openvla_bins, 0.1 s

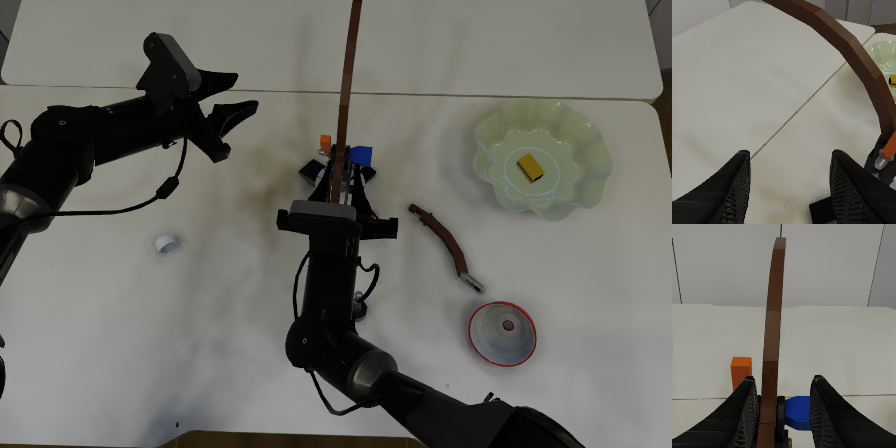R 9 -63 722, 11 -90 43, 99 8 -8, 25. L -122 -161 716, 71 -37 60, 59 78 -22, 39. Camera 863, 0 -38 -93

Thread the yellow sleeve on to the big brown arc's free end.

133 122 130 124 128 124 122 131 125 128 129 126 122 97
